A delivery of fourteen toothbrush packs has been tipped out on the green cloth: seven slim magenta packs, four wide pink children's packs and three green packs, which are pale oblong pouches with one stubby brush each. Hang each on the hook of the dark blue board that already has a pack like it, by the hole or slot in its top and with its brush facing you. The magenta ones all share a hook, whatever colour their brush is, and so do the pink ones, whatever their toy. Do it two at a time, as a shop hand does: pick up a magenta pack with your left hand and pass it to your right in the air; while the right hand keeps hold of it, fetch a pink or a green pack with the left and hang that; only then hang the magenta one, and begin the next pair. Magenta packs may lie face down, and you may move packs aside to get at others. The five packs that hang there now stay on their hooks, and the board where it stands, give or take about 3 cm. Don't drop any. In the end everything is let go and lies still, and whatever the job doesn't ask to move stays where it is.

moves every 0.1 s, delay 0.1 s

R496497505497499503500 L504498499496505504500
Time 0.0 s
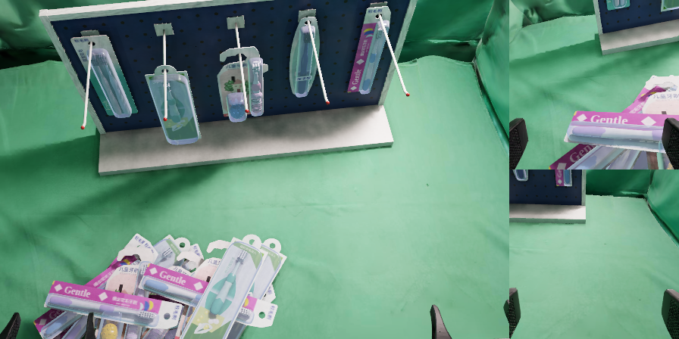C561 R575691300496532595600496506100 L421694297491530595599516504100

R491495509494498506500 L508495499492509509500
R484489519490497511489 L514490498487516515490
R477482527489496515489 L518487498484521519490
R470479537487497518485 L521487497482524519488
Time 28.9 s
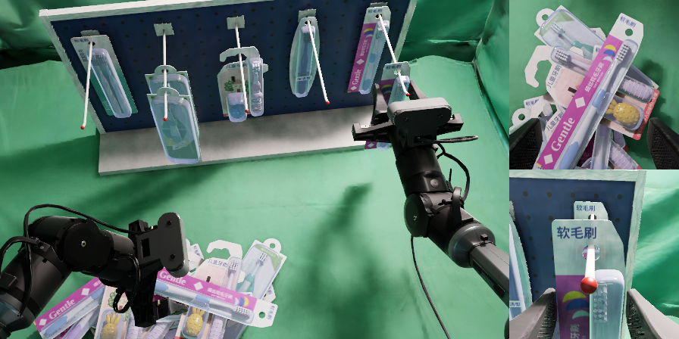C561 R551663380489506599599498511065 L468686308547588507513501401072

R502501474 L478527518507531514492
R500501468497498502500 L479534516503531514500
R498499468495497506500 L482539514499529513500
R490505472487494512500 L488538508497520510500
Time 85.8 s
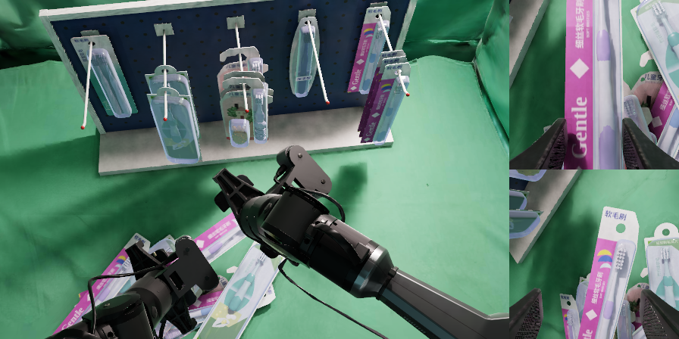C561 R492675330473586544565550443068 L468693317514575564557547433039

R499509505499503499500 L509489509511492497490
R501506504 L506490506507496497490
R501503503 L504492504504498498490
R501500502 L502493502
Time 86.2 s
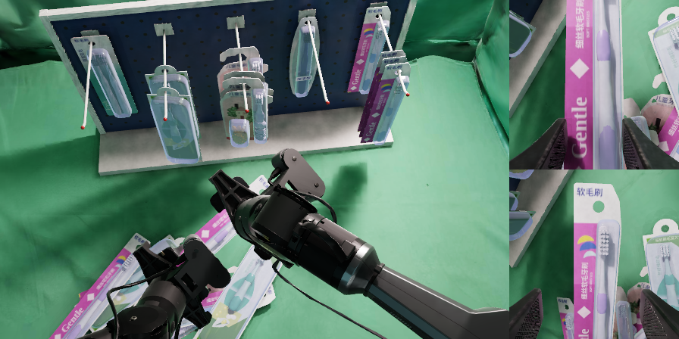C561 R491677331474587543564548441068 L470692319511570571562550440039

R501499502 L502494502
R501500502 L502494502
R501500502 L502494502
L502494502
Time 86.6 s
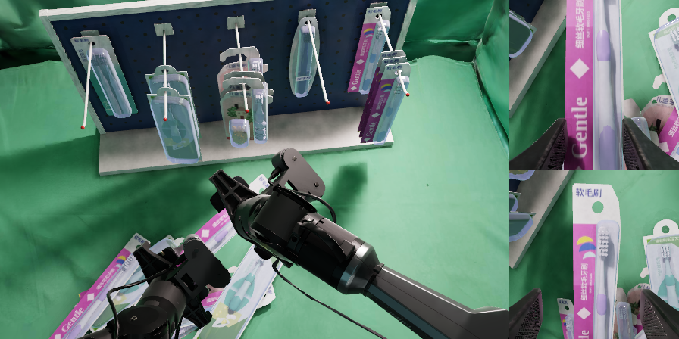C561 R491677331475586544564549440068 L470692319511570571562551440039

L502495502
L502496501
L501497501
hold
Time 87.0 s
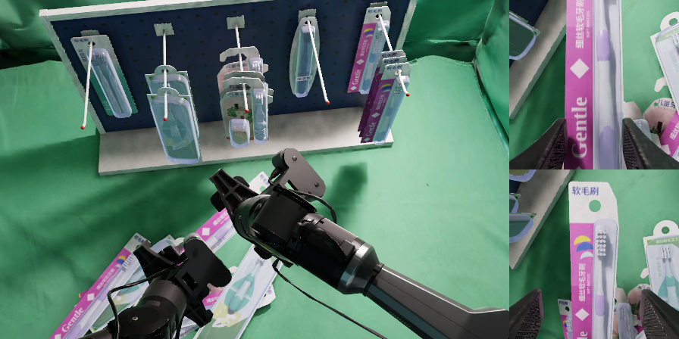C561 R491677331475586544564549440068 L471690319512569572562551441039

hold
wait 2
R497511507499499501500
R495523513497499502500
R494528515497499501500
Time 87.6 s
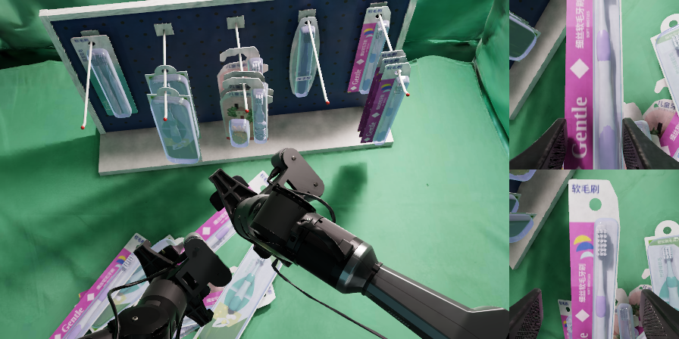C561 R490679333474586544564549441068 L471690319512569572563551441039

R495528513
R495524510
R496520508
R498514505499500501461
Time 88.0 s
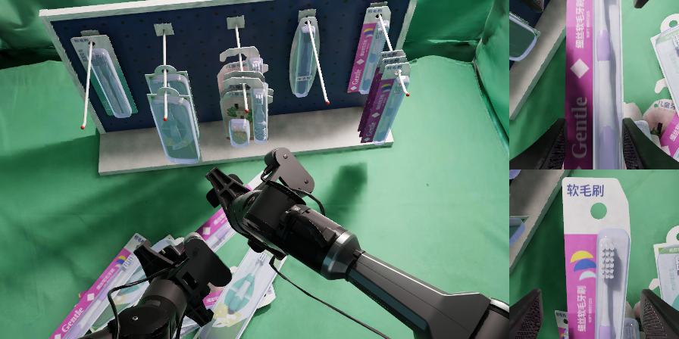C561 R488687337474587542564548440068 L471690319512569572562551441039

R501508502499500500461
R502504500499500500475
R502502500499500500490
R502502500499500500490
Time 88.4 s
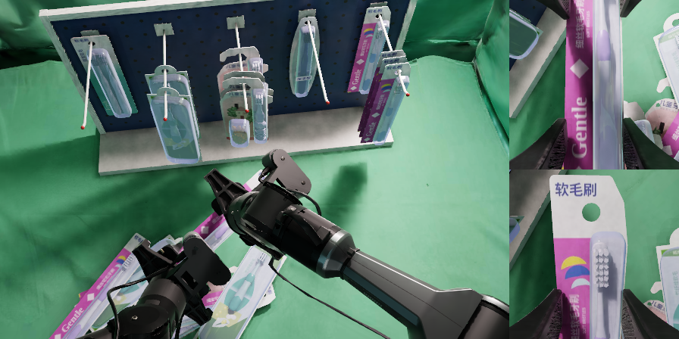C561 R488689337473587542564548440040 L470690319511569572563551442039

R502502500499500500490
R502502500
R502502500
R502502500
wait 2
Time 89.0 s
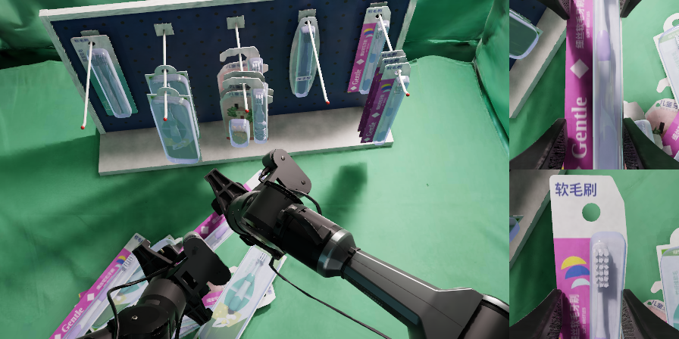C561 R488689337473587541564548440040 L470690319511569572563551441039

hold
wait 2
L500500499500500500528
L500500499500500500528
L500501500500500500518
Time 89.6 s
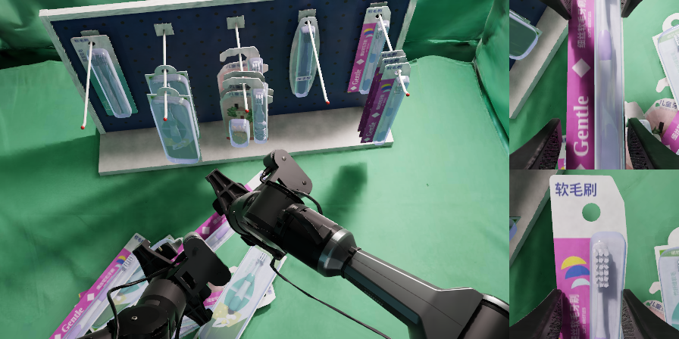C561 R489690338474588541564547439040 L471690319511569572563551441064

R497497499
R497497499
R497497499
R497497499
R498497500 L498492491
R498497501 L496483481
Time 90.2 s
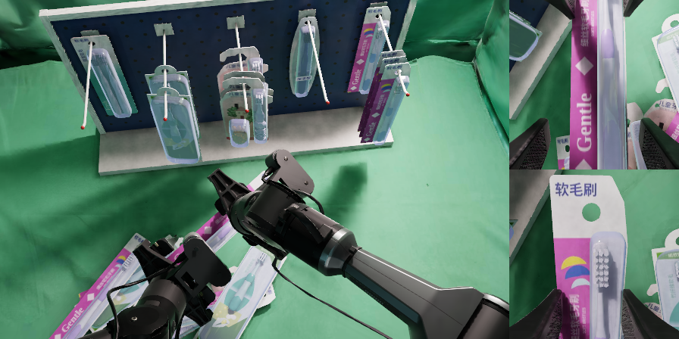C561 R489690338474588541564547439040 L471689319512568572562551441066

R510499511506496500490 L501485482492495498514
R521501521510491499490 L507491487485490497514
R541497528517483498490 L522503495475486495526
R558489533522477497490 L533515500469484495520
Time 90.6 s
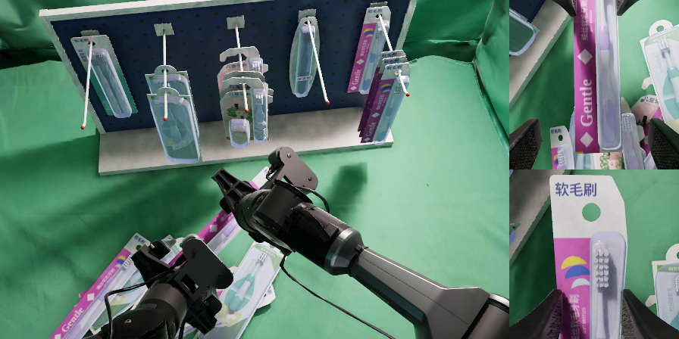C561 R494691342472585545570550449040 L475685314511576564569541440089

R565478526526476497490 L538522504466484495510
R566470517528477497490 L539524504467484494500
R563466508532481493490 L534521503471487495500
R563464505536485489490 L529518502475489495500
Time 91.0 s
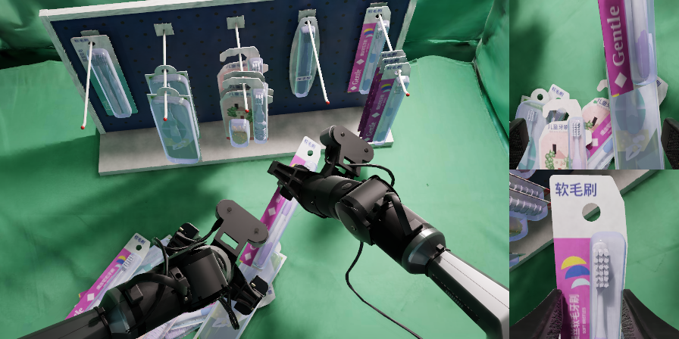C561 R517684349461572557581556484040 L487692317508593536582514445099

R559465503538491485490 L521513500481493496500
R558466503538496483490 L515509499486495497500
R555467502537501481490 L508505499491497499500
R555467502537504479490 L504502498495499500500
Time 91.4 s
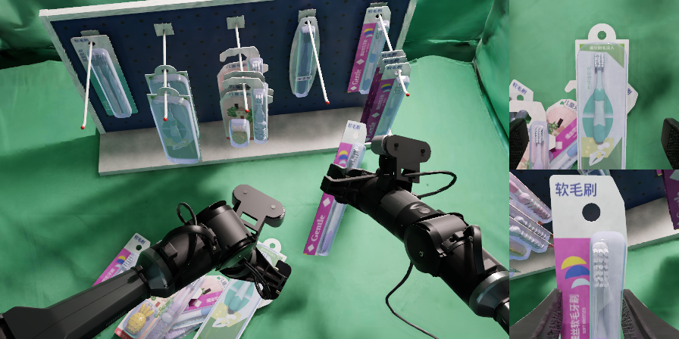C561 R535675350465551578590542512040 L493695318510597522586502450099

R551467505534506476490 L501501498497500500500
R548468507530509475490
R540473510522511478490
R533478510515511480490
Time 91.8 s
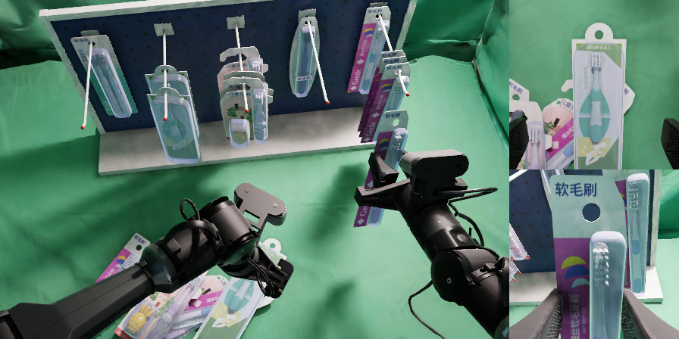C561 R549666352479529593598511518040 L493696318510597521586502450099

R522487512509508487490
R513494514505505494490
R507496512503503499490
R505497508502502500490
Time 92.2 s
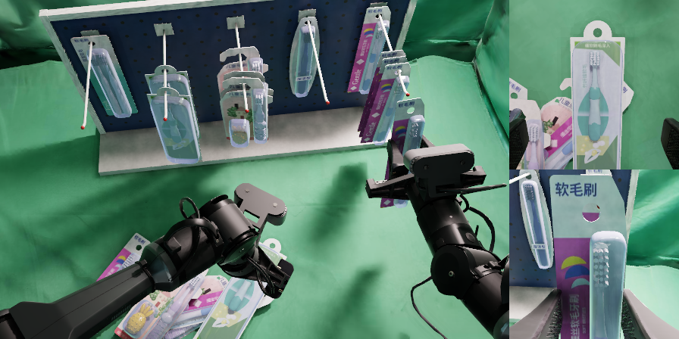C561 R553664356487525596599499514040 L493696318510598519586501450099

R505496504502502501490
R505496503502503501490
R505497503502503501490
R505496503502502501490
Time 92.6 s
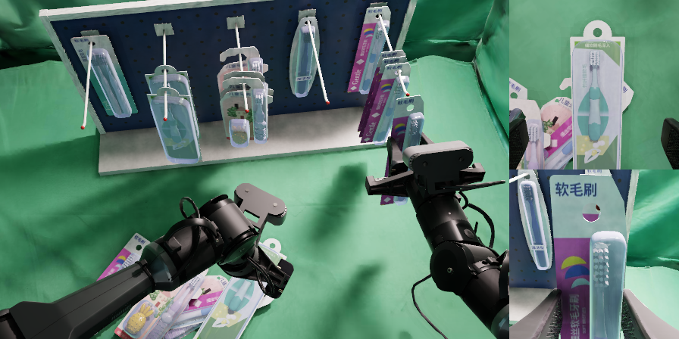C561 R553664356488525596599499513040 L493696318510598519586501450099

R504497502
R503498501
R501498501
hold
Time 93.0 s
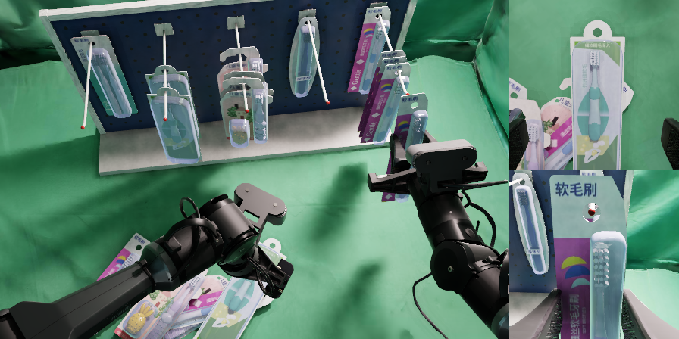C561 R554663357488524596599500512040 L493696318510598519586501450099

hold
hold
hold
L504515505497500502490
L509529511493500504490
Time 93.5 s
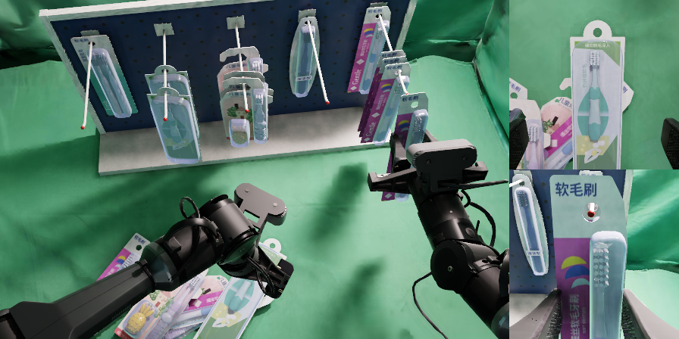C561 R554663357488524597599500512040 L493696318509598519586501450094

L509542511492501505494
L507547508493501504500
L504540504496501502500
L504533503498500500500
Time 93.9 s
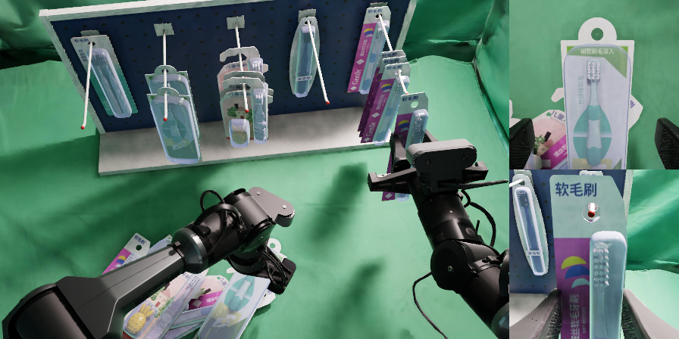C561 R554663357488523597599499512040 L495711321503600509586502449089

L502526501
L501522500
L501514499
L500508499
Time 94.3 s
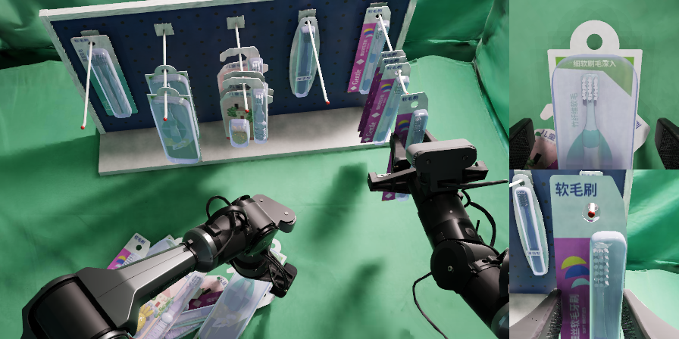C561 R554663357488523597599499512040 L496718322503600508586501449089

L500504499
L500503499
L500503499
L500503500
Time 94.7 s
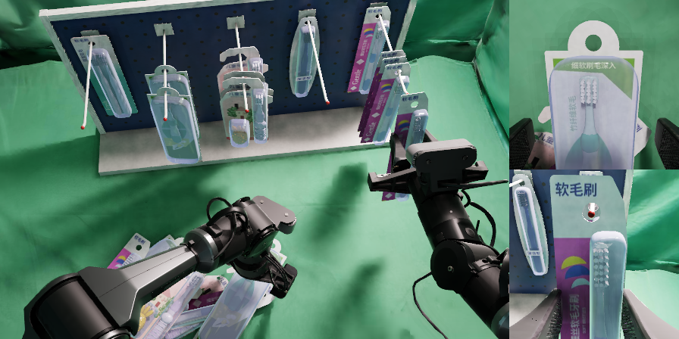C561 R554663357488523597599499512040 L496718321503600508586501449089

L500503500
L500502500
hold
hold
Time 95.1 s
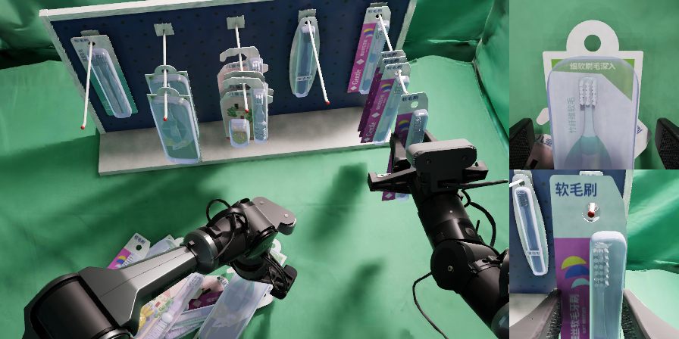C561 R554663357488523597599499512040 L496719321504600508586501449089

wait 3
L500502500
L500501500500500500460
L499501500500500500460
L500500500500500500469
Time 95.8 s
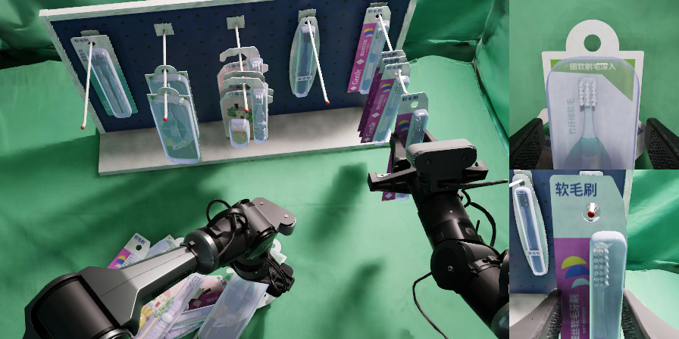C561 R554663357488523597599499512040 L496719321504600508586501449059

L500500500500500500485
L500500500500500500485
L500500500500500500485
L500487500
L500474500500500499490
L499461502503499489490
